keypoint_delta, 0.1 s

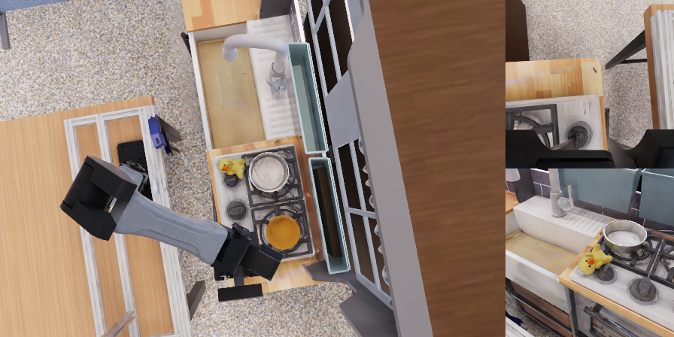R -47 931 -135, -4 93 -36, -99 -8 -10, 52. Camera 962, 0 100 5, 100 0 0

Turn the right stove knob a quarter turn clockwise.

R509496500518500509509508506
